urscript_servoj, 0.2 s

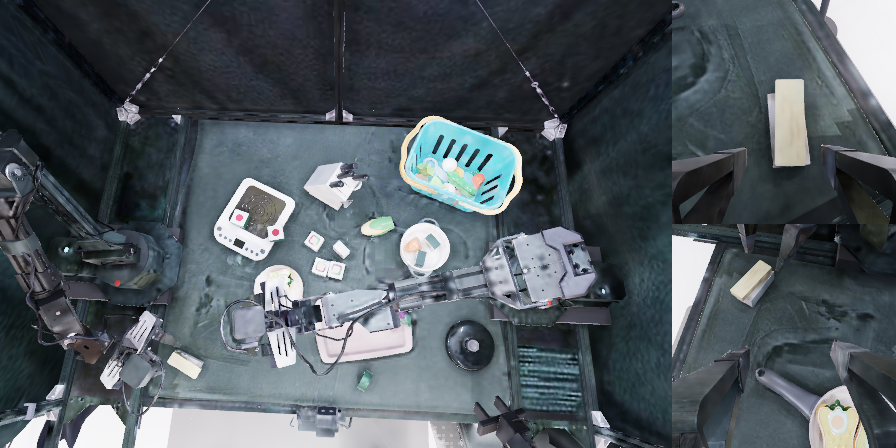R joints 13 25 -8 -3 19 2, -142 160 189, -18 79 -59, 97 23 1, 52. L joints -83 -19 66 48 36 -95, -209 350 61, -22 -47 -85, -89 45 -2, 52. Camera -141 -20 935, 28 2 -96, 5 -100 0
servoj([0.2257, 0.4310, -0.1481, -0.0457, 0.3370, 0.0339]) # right
rq_move(0) # right
servoj([-1.4487, -0.3373, 1.1432, 0.8422, 0.6242, -1.6528]) # left
rq_move(0) # left

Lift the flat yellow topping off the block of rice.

servoj([0.2309, 0.4167, -0.1632, -0.0520, 0.3380, 0.0448]) # right
servoj([-1.4487, -0.3373, 1.1432, 0.8433, 0.6245, -1.6536]) # left
